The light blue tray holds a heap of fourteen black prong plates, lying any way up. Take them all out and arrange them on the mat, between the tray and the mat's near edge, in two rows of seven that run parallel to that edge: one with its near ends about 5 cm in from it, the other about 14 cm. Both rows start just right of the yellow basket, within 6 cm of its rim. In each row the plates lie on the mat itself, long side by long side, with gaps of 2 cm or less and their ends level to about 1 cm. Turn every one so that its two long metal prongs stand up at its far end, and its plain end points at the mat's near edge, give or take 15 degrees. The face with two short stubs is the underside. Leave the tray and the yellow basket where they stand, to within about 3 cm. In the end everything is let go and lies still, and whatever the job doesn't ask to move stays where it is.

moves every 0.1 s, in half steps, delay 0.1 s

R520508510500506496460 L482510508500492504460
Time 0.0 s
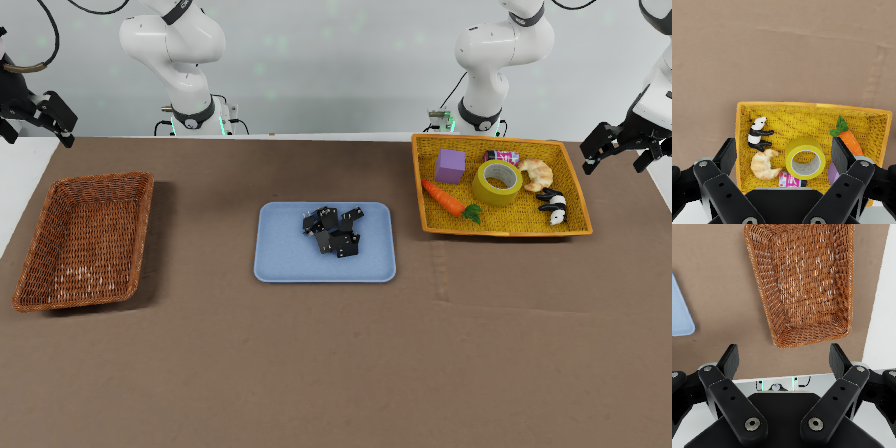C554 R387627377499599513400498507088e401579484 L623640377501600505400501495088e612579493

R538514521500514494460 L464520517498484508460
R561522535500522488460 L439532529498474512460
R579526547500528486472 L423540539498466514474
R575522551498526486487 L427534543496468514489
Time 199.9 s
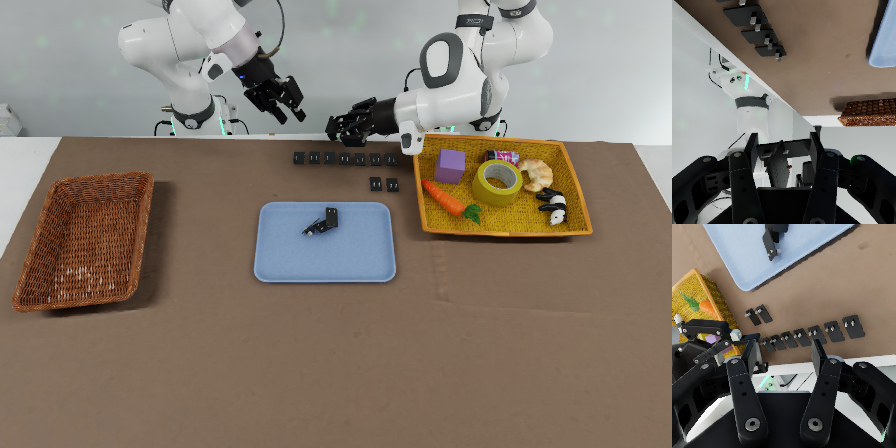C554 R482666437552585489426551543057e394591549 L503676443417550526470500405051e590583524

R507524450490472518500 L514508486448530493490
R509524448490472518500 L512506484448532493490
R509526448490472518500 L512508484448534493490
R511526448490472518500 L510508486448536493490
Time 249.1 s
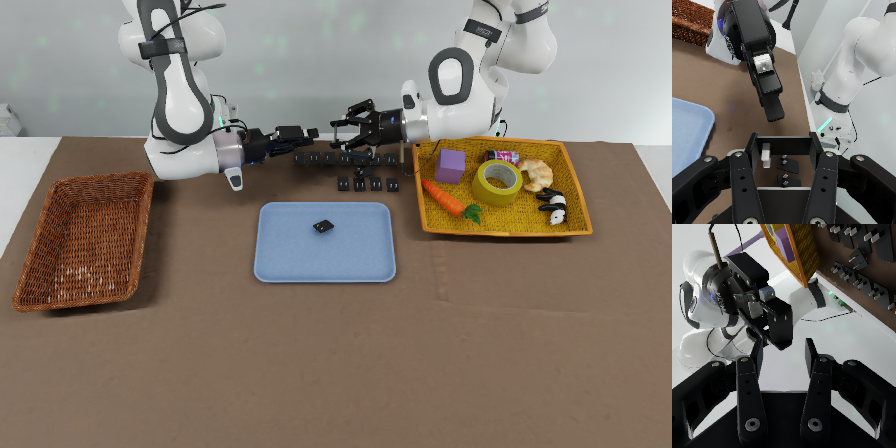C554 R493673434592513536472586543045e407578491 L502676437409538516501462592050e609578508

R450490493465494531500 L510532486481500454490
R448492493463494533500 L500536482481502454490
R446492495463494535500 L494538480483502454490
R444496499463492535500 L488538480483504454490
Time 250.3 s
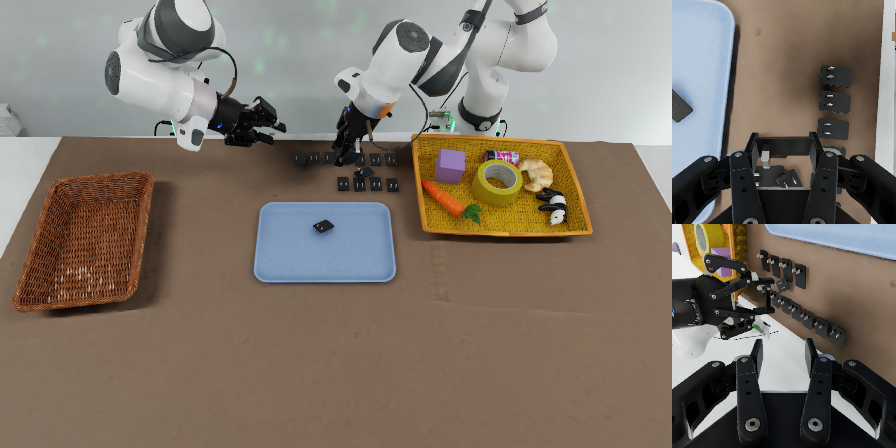C554 R473670432571565527433574496045e404579522 L505694436466594503490493599050e601578508

R440500501467488539500 L468550481497508458490
R440500499467486539500 L470548485501508460490
R438498499467486539500 L470548487501508460490
R438498499469486539500 L472550488505506468490
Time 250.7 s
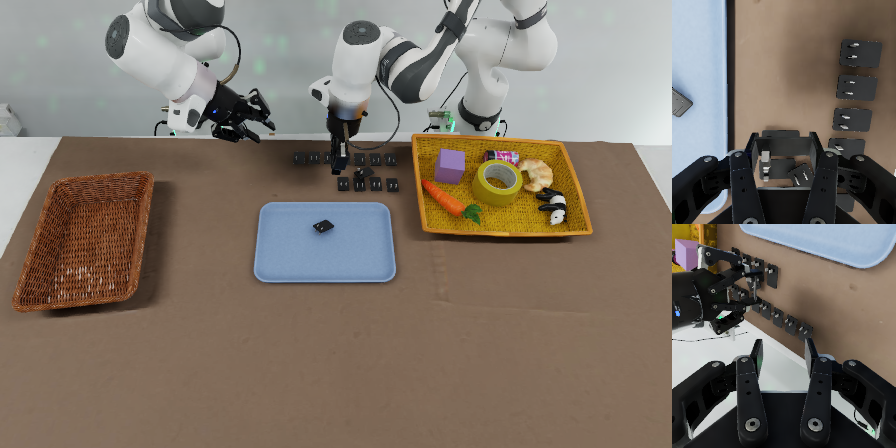C554 R466670432557579521423560481045e405582530 L505700435492600497494502600050e596580498

R438498499469484541500 L472550490506504476490
R438498497469484541500 L474540494508504488490
R438496497469484541500 L476526498508502494490
R438494495471484542500 L482514500506502498490
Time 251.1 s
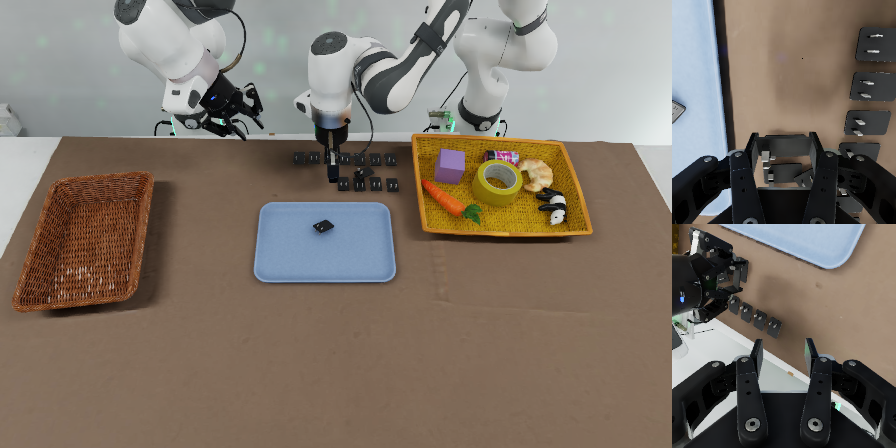C554 R458669433540590515416543467045e406585538 L504706434505600497496503600050e593582487

R438494495471484542500 L484506500
R436494495473482542500 L486502500
R436494495473482542500 L486502500
R440494493475482540500 L488516498
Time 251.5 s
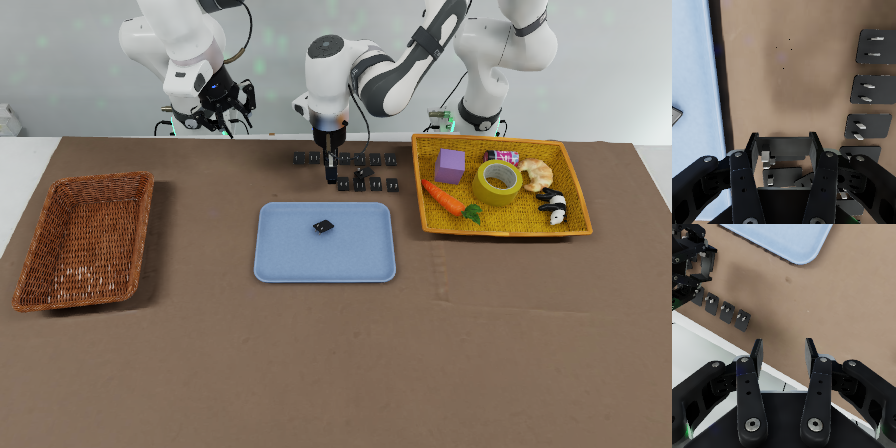C554 R451669433522597507413523456045e408588544 L503707434505600497497503600050e592583485

R444492493477484536500 L490528498
R450492491481486532500 L492536500
R462494491486488524500 L492528500
R466494491488490520500 L490524498
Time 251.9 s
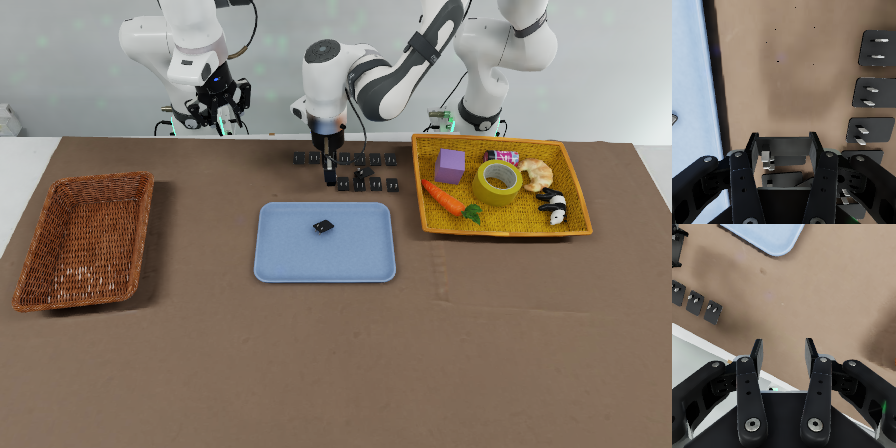C554 R446668433509600501414508450045e409590548 L503709434506600498497502600050e591584483

R468494489490490518500 L492520496
R468494489490490518500 L492522496
R468492489488490518500 L492522496
R470492489488488518500 L492524498
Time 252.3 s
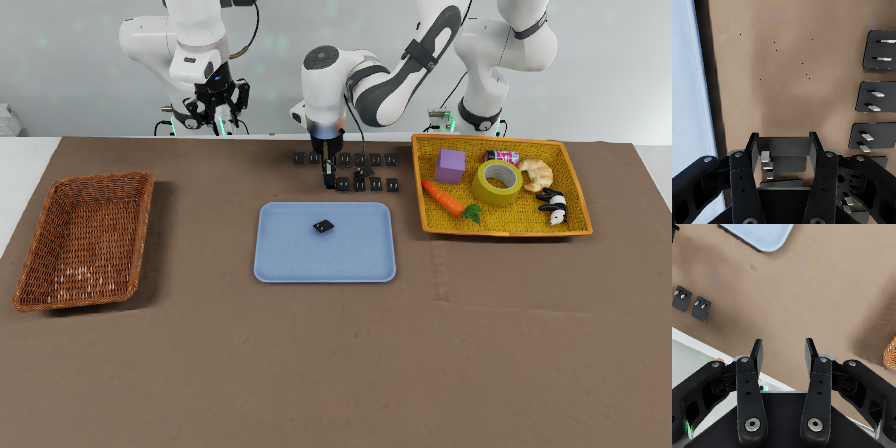C554 R444668433503600499415502448045e409591549 L502712434507600499497501600050e590585480

R472492490490490516500 L494520498
R476492490490490512500 L494516498
R478492490492492510500 L496510498
R478492490492492510500 L496506498
